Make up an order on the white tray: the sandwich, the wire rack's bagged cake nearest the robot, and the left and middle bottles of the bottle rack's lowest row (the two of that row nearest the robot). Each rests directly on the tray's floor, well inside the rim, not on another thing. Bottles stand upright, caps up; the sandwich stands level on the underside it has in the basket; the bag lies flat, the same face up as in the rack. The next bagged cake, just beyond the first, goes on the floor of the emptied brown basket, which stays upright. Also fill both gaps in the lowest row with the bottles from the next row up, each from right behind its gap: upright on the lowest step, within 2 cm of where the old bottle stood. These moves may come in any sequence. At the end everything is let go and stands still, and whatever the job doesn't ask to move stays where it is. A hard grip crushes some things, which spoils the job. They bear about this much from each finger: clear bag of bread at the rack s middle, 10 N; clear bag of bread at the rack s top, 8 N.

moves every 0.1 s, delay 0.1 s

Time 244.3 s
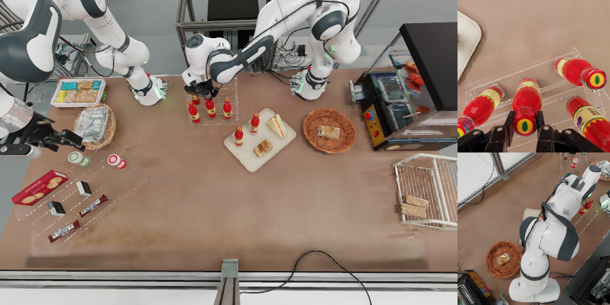C568 R467719416501600504405500531030e579616432

R491520497496499501490
R491515498496499501490
R490511498496499501490
R491509498496499501490
R491509498496499501490
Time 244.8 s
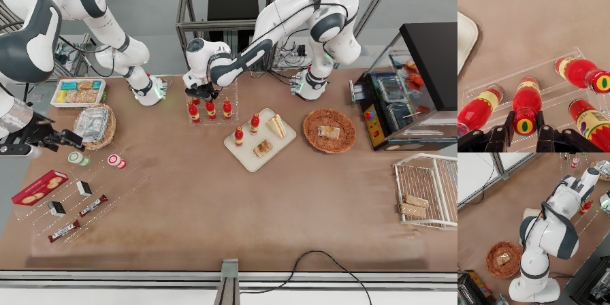C568 R467722416501600504405500531030e578617431

R491509497496499501490
R492508499498499500526
R494506500499499500526
R495503499500500500526
R496500498500500500520
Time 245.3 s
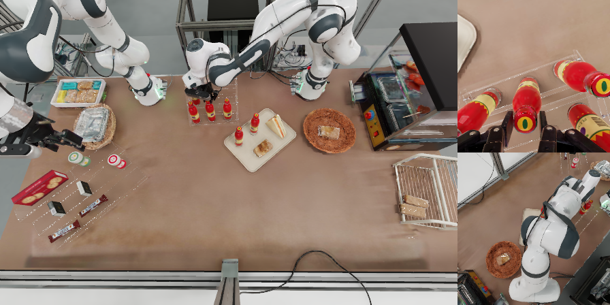C568 R465724416500600501405500530049e577618431

R497499498500500500507
hold
hold
R501502501
R502501501
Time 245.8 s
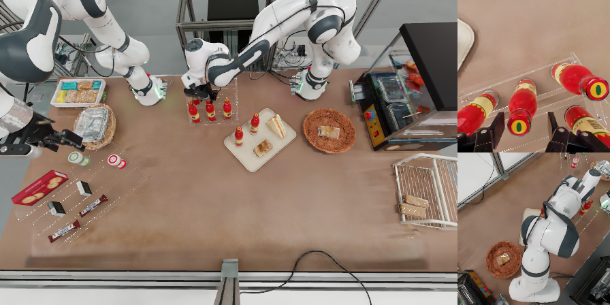C568 R464724415500600501405499530056e577618431

R502500500
R502499500
R502499500
R502499500
R502499500
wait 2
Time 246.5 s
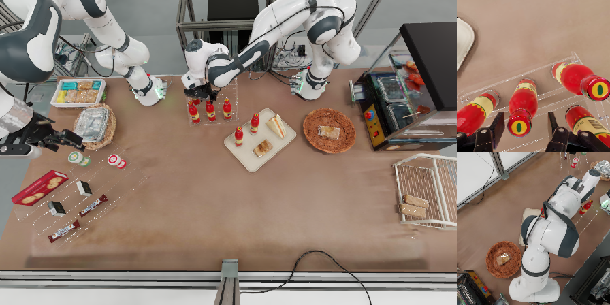C568 R464724415500600501405500530056e577618431

hold
R501490500
R501481500
R501462498
R502446496
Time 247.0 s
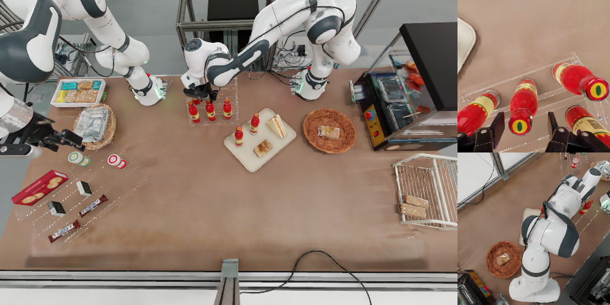C568 R464721414501600500405501530056e577618431

R503442482501500501532
R505446468502501501532
R506461459503501501532
R506476455504501501519
R503488465505501501506
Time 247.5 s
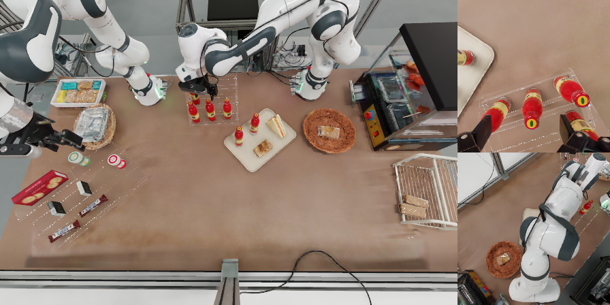C568 R465702401501600496404502529088e579616431

R500495476506502501500
R497500491506502501500
R495502500506502502500
R495502505506502502500
R496501506505502502500
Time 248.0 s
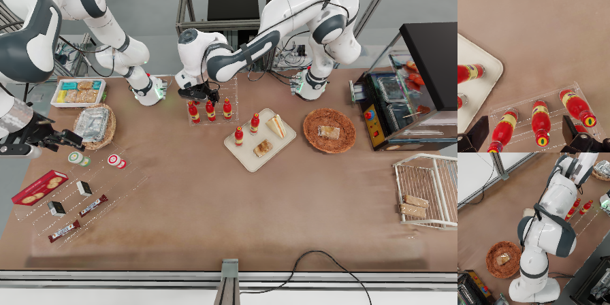C568 R466701394502600496404503528087e579617429

R496500507505503502500
R496500507505502502500
R497500505504502501500
R498501502503501501500
hold
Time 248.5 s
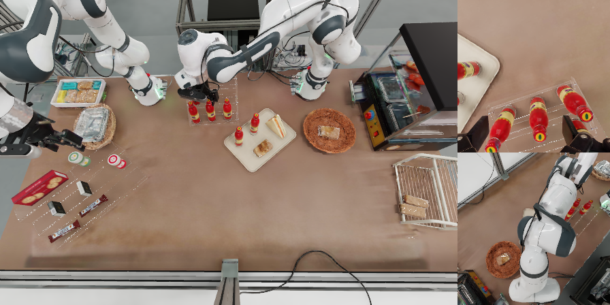C568 R465701395500600500405501530087e579618428

hold
hold
hold
hold
hold
